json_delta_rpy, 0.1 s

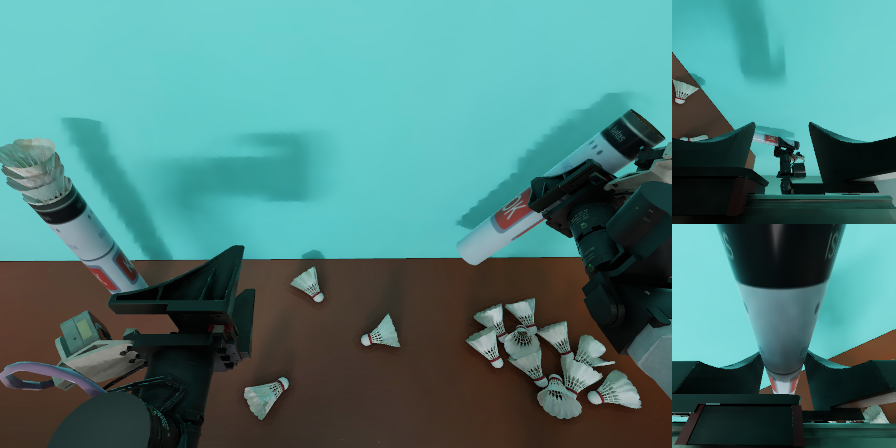R 540 -383 326, 97 -24 -7, -25 -89 -39, 58. L 353 91 363, 100 0 -1, 0 -1 100, 86. Camera 150 0 703, 64 -5 -77, -3 -100 4

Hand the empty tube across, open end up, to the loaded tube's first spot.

{"right": {"position": {"x": 3.4, "y": -14.3, "z": -1.4}, "rotation": {"roll": -3.0, "pitch": 0.6, "yaw": -0.4}, "grip": 0.50}, "left": {"grip": 1.00}}
